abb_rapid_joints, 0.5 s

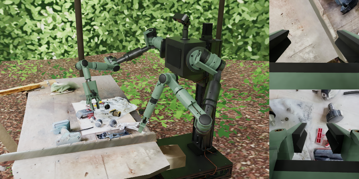R joints 161 -82 -100 -37 50 102 -81, 584 -114 89, -11 42 -90, 97 24 -1, 32. L joints 56 56 -62 -127 -51 102 -33, 418 365 135, 29 -20 -94, -57 -82 -1, 70. Camera 943 1676 888, -32 -88 -34, -94 35 0
T_ROB_R: MoveAbsJ [160.5,-81.8,-100.5,-37.3,50.0,101.8,-81.3], vmax, fine, tool0;
T_ROB_R: g_MoveTo 32.4;
T_ROB_L: MoveAbsJ [56.3,55.6,-61.8,-127.1,-51.0,101.8,-33.4], vmax, fine, tool0;
T_ROB_L: g_MoveTo 70.0;

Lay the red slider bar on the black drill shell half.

T_ROB_R: MoveAbsJ [165.3,-85.5,-96.3,-19.1,43.4,95.6,-97.2], vmax, fine, tool0;
T_ROB_R: g_MoveTo 29.4;
T_ROB_L: g_MoveTo 71.6;
